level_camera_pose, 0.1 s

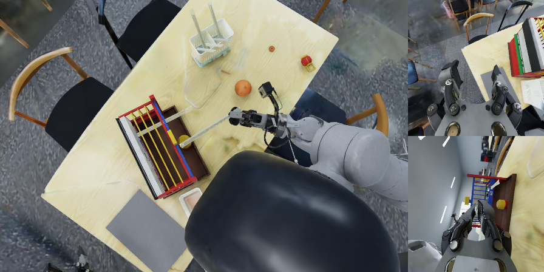R 87 1008 239, -98 -4 22, -2 99 10, 3. L -359 880 -178, -43 50 75, 86 0 50, 69. Camera 1179, 0 99 16, 100 0 0
R522752310402496522498599510003 L410720206457550575586500550069

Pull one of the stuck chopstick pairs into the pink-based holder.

R522747306401493509495597523000
